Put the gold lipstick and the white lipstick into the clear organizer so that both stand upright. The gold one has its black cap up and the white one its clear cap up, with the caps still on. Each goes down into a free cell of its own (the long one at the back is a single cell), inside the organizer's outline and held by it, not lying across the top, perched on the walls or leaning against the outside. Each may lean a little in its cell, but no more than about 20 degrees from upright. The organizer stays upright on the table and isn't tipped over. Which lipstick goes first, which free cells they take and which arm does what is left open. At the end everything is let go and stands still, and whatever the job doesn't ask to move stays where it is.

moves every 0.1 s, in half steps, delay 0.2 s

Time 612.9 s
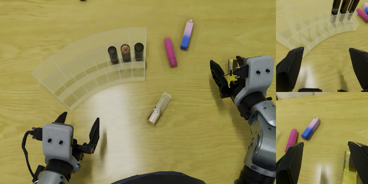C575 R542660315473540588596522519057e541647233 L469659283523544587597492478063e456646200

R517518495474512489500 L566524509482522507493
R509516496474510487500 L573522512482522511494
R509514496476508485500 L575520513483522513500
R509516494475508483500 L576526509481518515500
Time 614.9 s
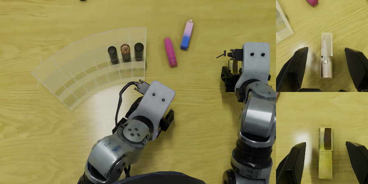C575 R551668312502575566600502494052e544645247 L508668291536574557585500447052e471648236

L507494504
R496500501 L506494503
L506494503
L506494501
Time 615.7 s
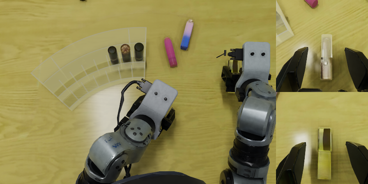C575 R551668312503575566600501494052e542645247 L509668291535574557584502446052e470647237

hold
R499518494504502499490 L507516507498500502491
R498536489508504500490 L511534514493500505491
R504528491508504500495e479510463 L508530512493500505495e500494510
R516518499509506498500 L504528509495500505500
R514510501504504499500e500502488 L503516505e497498504
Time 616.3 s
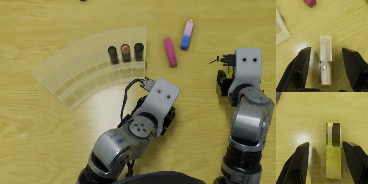C575 R548672311502574568600502496043e539646244 L510671293534576555584502446044e470647238

R511508498e505502493 L499510504e498500502
R511512496502504500500 L501514504498498502500
R509518496 L501518506
R509514498e502502490 L501514504e495498503
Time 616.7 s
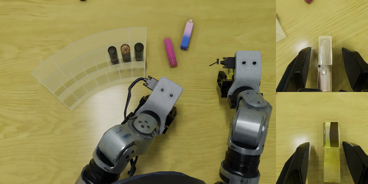C575 R549673312503572570600501495043e538647241 L511674293534577554584502445044e470646239

R510514500 L501510504
R509512498500504502460 L500506502500500500460
R509508496500504502460 L500502502500500498460
R507506493500504502473 L498500502502500500472
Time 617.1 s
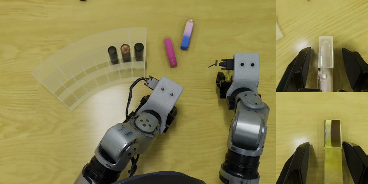C575 R549675312503571570600501495035e538647240 L512676294533578553584502446036e470646240

R509504494498502502480 L498500502502500500482
R509504494498502502480 L500500502500500500482
R509506494498504502480 L498500502500500500482
R515494485498492502490 L486490499500506500490
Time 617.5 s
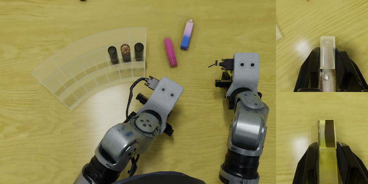C575 R549676312504571571600500495021e539647240 L512677294533578554584502446019e469646240

R523484476498480500490 L474480499500510500490
R525480468500468500490 L450478496500522500490
R512480470502456502490 L439480490500532498490
R503484472504450503490 L430486482500538498490
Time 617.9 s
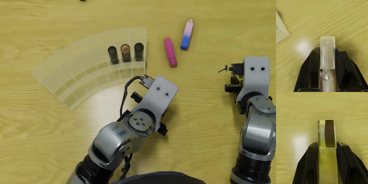C575 R554675308501572569600500499021e544647238 L508675294535578552581503442019e465645241

R503486472504450503490 L444488475499542494490
R500492469506452503490 L454494477500538492490
R504496468504452503490 L460498478501534494490
R508498471504458501490 L475498483503526494490
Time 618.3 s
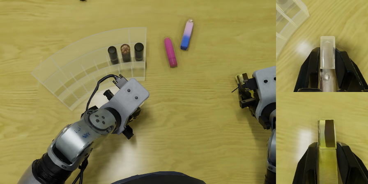C575 R556674302480572566596501527021e556644231 L493674291544579542567503426019e447639241

R511500474504460501490 L477500491505518497490
R508504479504472501490 L487502495503510496490
R509504487504482499490 L486508499502506498490
R509502496504492499490 L487508502
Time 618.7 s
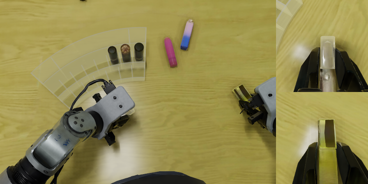C575 R556675295462572558586503551021e563641225 L489675286552578534555500416019e438634238

R511504498 L489508506
R513504498500500500519 L491504506502498502520
R513504496498502500519 L491502506502496502520
R513502496498504500515 L491498506502496500515
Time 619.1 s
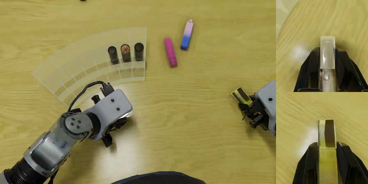C575 R556676294458570557582502558022e564640224 L488676286554577533552500415020e437634237

R510496500 L491498506
R510496500 L493498507
R510496500 L492496509
R510496500 L493496507
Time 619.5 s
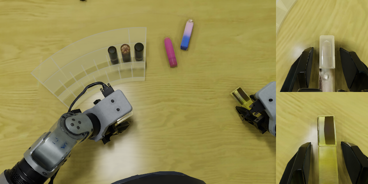C575 R556676294458571557582503557039e564640224 L488677285554578533552500415037e437634236

R506496503490502490500 L495498505494498511500
R499496506475500481500 L498498502488500522500
R493498505464498475500 L502498498482500529500
R486506499460498474500 L502504490478500530500
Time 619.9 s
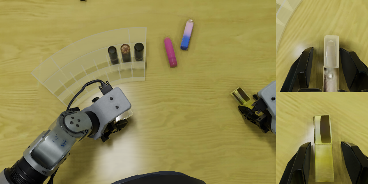C575 R558675295461573556583502556039e565639226 L487676287551579534554502416037e438633238

R489510496458500473500 L498506489478500530500
R489510494458500473500 L494508491478498530500
R493512495457502471500 L494508491477498532500
R498516491457502469500 L494506491477498532500
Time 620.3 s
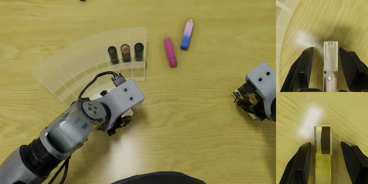C575 R555674297472588538582501557039e569636239 L488675288536590525553502415037e444631248

R500516492459502472500 L491506492480498529500e536468544
R504516491463502472500 L491506494481498525500e532468537
R506514491472502478500 L496508491479500524500
R506512491479502484500 L500508492480500529500
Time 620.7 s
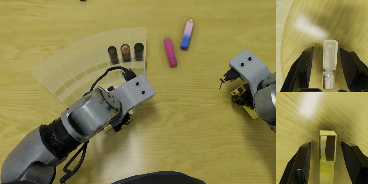C575 R553674298486598517582502557039e568630253 L488675287520597515553502415037e451627256

R505508495480502486500 L497508493480498531500
R504504501481500484500 L493508493477498532500
R504506503476500479500 L491510494479498533500
R507506504471500472500 L490508498482498531500
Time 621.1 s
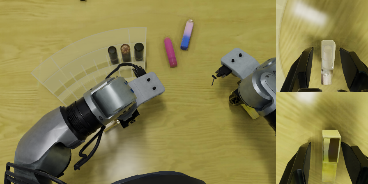C575 R552676297494600504582503557039e565626261 L490675287505600505552501415037e460621262

R507508504467500471500 L490508500484496529500
R510508502467502471500 L485506505486496528500
R511506498478502479500 L485504505492496519500
R516502499491500486500 L482500509500496512500
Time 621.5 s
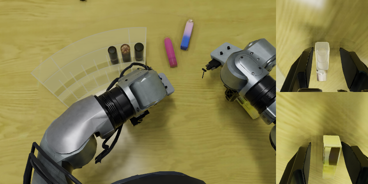C575 R551676298506599487582503557039e558622269 L491677285490599492551498414037e471615265

R514498501500500492500 L486496508503498507500
R505496505 L493494507
R505496505 L495496507
R507494507 L493496507
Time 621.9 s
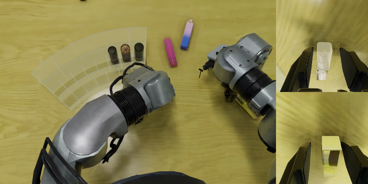C575 R552678297511597479583503556039e553621272 L490677285485598489552498415037e476614265

R505494507 L495496507
R503496507 L497496504e504488503
R503498505 L497498504
L503502496
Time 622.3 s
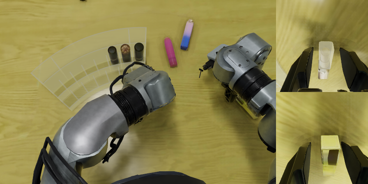C575 R552677298512597480583501556039e553621272 L489677286483598491552501414037e476614265

hold
hold
hold
hold
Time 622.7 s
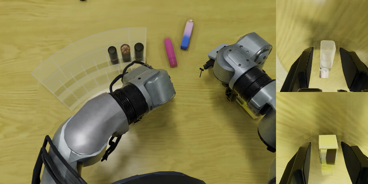C575 R553677298513597480583501556039e553621272 L489677286483598490552501414037e476613265

hold
hold
hold
hold
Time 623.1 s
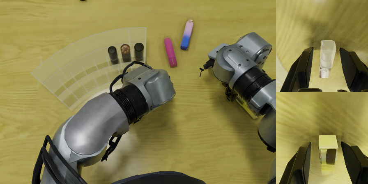C575 R553677298513597480583501556039e553621272 L489677286483598490552501415037e476613265

R498500500500500500461 L500498502500500500463
R498500500500500500461 L500498502500500500463
R500500500500500500476 L500498502500500500478
R500500500500500500480 L500500500500500500483
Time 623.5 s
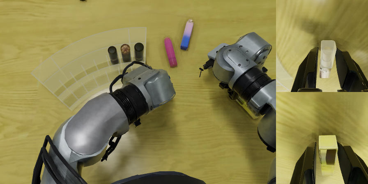C575 R552677298513597480583501556023e553621272 L489677286483598490552501414021e476613265

R500500500500500500480 L500500500500500500483
R500500500500500500480 L500500500500500500483
R498492500497496506490 L502486502504504489490
R494486499494492511490 L501472504508506479490
R490486498493488515490 L507466505510510467490
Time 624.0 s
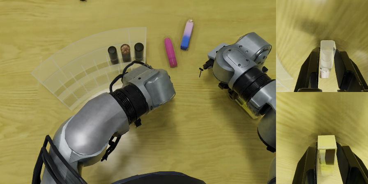C575 R552677298513597480583501556022e553621272 L489677287484598491552501415018e475612265

R486490497493486517490 L516470501512512460490
R486490497492486519490 L517470507515508456490
R486490497492488519490e511476506 L520468512515504454490e424486483
R486490499492488519490e511472506 L519464516517498454490e432486481
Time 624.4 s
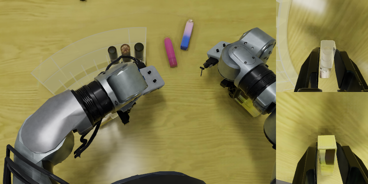C575 R551675298506597477578509561021e555619273 L486672288500600498550499413018e461611265

R485492495490488520490 L515464517517492456490
R485496493490488520490 L515464519518486459490
R489492496492490521490 L514460523518482461490
R486490497492492521490 L509460526519476465490
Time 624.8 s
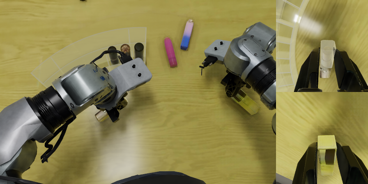C575 R549673298499597474572519567021e556615273 L486667291521598507552495415018e449609262

R482488499492492521490 L507460528521472467490
R480486500494492521490e501478506 L505460527520468471490
R480486500493492523490e500476508 L503460527521466474490
R478488496491494523490 L501462527523464478490
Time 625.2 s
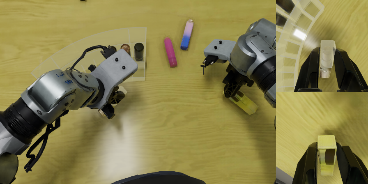C575 R547672298490595469566529570021e557614273 L486662295537591521563493422018e442612256

R479492494491494523490 L499462526524464480490
R476488497491496523490 L497462524524464482490
R472484499493496523490 L495466524523462484490
R469484500493496523490 L493468523525460489490
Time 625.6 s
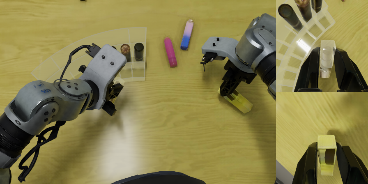C575 R543669298479591465557541572021e556611275 L485658299539582542579494439018e437617251

R468484498493496523490 L492468521525460489490
R466484497493498523490 L490470518526460491490e505542476
R462484497493498525490 L488472518526462493490e511546478
R460482498495500526490 L486472520527460495490
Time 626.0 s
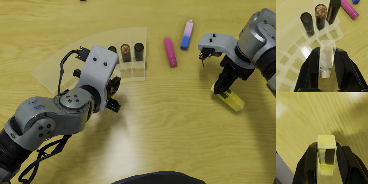C575 R538666298470587461549549572021e555610276 L484655303531573561591496458018e436622247

R458482498495500526490 L480472520529458498490
R454480497495502526490 L481476515529460499490
R449478500497504526490 L481476513531460500490
R445478499497506526490 L480480510530462502490
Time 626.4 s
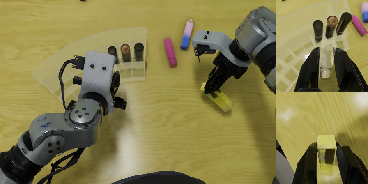C575 R531663298459581458541557571021e553608277 L482652305517563576598499480018e439630243

R441474501499506526490 L482484507530462502490
R432470503501508529490 L481486504530462504490
R432470503503510527490 L481486502530464504490
R451476503502508521490 L485490501520476504490
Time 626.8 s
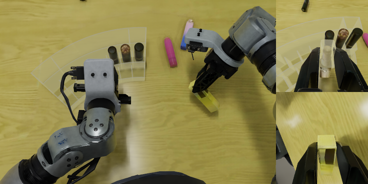C575 R524661298449575458536563569021e553608277 L480650307497550587600502503018e443636241

R457478502500506518490 L484492501519476506490
R461480503501508516490e502490500 L484496499519474506490
R463482501501508516490e504488501 L488496498518476503490
R468484498501506515490 L486496497518478503490e530524483
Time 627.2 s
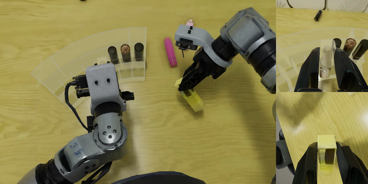C575 R516658298441571462532564569021e553608277 L477649308481538591598503519018e447640240

R476490499502506511490 L489496496516480503490e528524481
R476488499502506511490 L486496497515482505490
R480486500500506510490 L486492499513484505490
R477484502500506512490 L491498496512488502490
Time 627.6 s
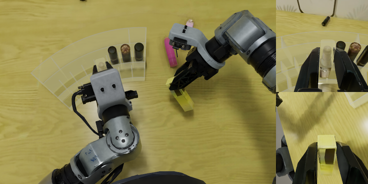C575 R512657298437569465531564570021e553606277 L476649308469529591595503531018e453644238

R475482503502506513490 L495500495510488502490
R475482503502506513490 L493500495510488502490e524516482
R479484502500504510490 L495500495506492501490e522516482
R485486503500504508490 L493498496504494501490
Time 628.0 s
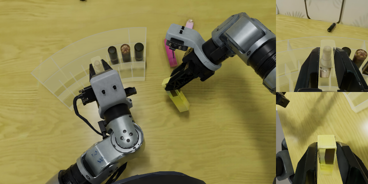C575 R509656298435568466531564570021e554606277 L475649308462522590592503539018e455645237

R489488504498504508490 L494496497
R487486502498504508490 L499498496
R489486502498504508490 L499500496
R489486502498502508490 L499498496
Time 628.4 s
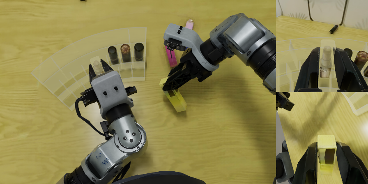C575 R508656298434568467531564570021e554606277 L474648308459520589591503542018e457646236

R493490503501502506490
R498494502
R496496501
hold
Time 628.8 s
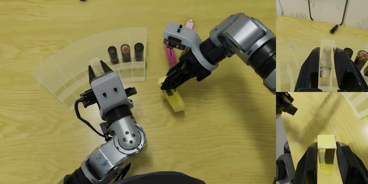C575 R507655298432566468530566569021e554606277 L474648308459520589591502542018e457646235

hold
hold
L502506500502502498490
L502512498
L502512498504504499490
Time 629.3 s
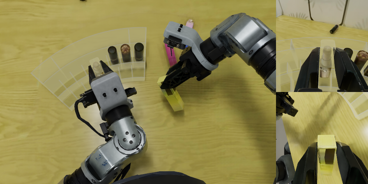C575 R507654298431565468530565569021e554606277 L474648308459520589591502542018e457647235

L504514499
L502516500
L504518501
L504518501e513508488
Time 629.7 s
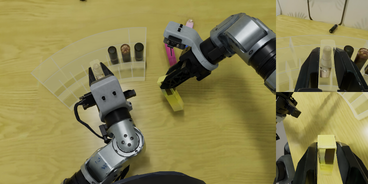C575 R507654298431565468530565569021e554606277 L474650307460518590591501541018e457647233

L504518501e513508488
L500516500
L498516502
L502518500
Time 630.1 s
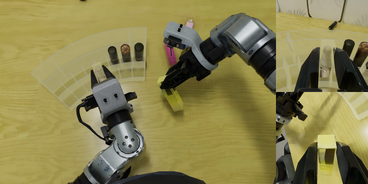C575 R507654298431565468530565569021e554606277 L474654307460519590592501540018e459648232

L504518501
L504518501
L506518499
L506520499
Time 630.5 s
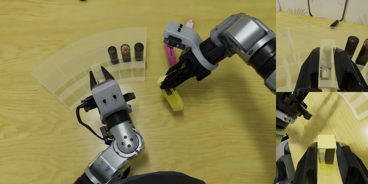C575 R507654298431565468530565569021e554606277 L474656307460518590591501541018e459648231

L506514499
L504512499
L506514499
L506512499
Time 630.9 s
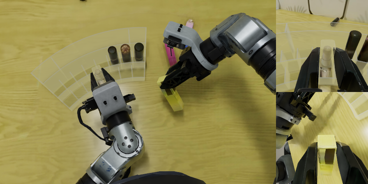C575 R507654298431565468530565569021e554606277 L473659307460518590591501541018e460649230

L506506499
L506502499
L506502499
L506502499
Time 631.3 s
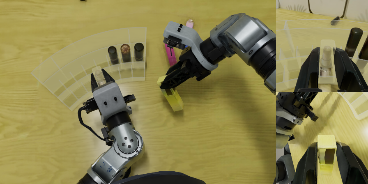C575 R507654298431565468530565569021e554606277 L474660307460518590591501541018e460649230

L506502499
L504502499
hold
hold
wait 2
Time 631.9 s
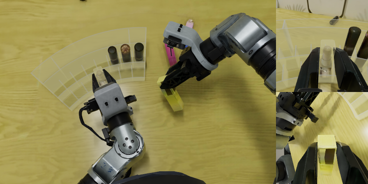C575 R507654298431565468530565569021e554606277 L474660307460518590592501540018e460649230

L500500500500500500515
L500500500500500500515
L500500500500500500512
hold
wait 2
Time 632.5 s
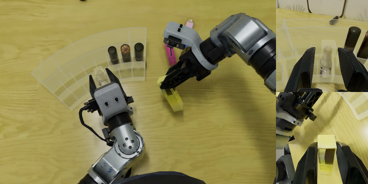C575 R507654298431565468530565569021e554606277 L474660307460518590592501540032e460649230

hold
R480498498509502506490 L501488484
R462496499520506514490 L504476468
R448492494527508520490 L489466451500504500500
R445488497531512520490 L472464444502508500500
R456484497523508517490 L472470454502508500500
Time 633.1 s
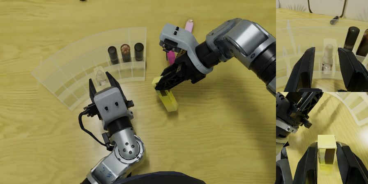C575 R503655298428565474529562573021e556608276 L474658304461519590592501540032e458649228

R461482501522510514490 L464478464504510499500
R465484503524512513490 L447486467504512499500
R465486499524512513490 L437488467504512499500
R464484499524512513490 L438484474507512495500
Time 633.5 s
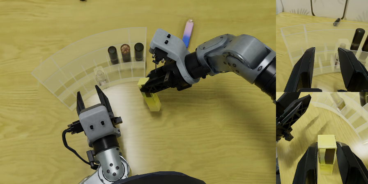C575 R496654297422561488529553580021e560611273 L468655295466518592594503535032e449646220

R463482501524514513490 L434488475507512495500
R465482501522516512490 L431488476507510497500
R463482501524516513490 L429488478509510498500e467450451
R460484498524516511490 L423488479509510498500e472450454
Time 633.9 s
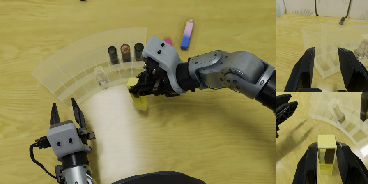C575 R491653297418558501532544584021e562614271 L458655290472517595596503528032e439639211

R462484499522516511490 L423490479506508501500
R460484498523518509490e488538489 L423482479508508502500
R457486500525520507490 L422484472508510502500
R461486501525518507490 L424484473508508502500
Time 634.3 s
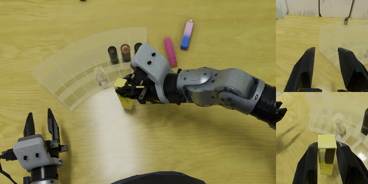C575 R484652296416552518540535585021e562618269 L445655284481515597598502519032e433629202

R456486504529522506490 L450486486506504501500
R445486499532526504490 L472486499
R432492491532526502490 L485492501
R437502490529526498490 L488496500
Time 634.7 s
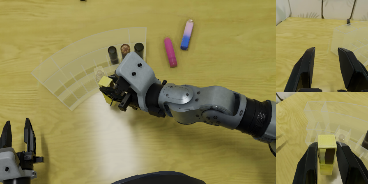C575 R475649297418544537550524583021e557625267 L436653280487512598599501513032e430623199

R456500494523518498490 L488496500
R466502497519514496490 L490498500
R466502495517512495490 L492498500
R461502490517510497490 L494500499
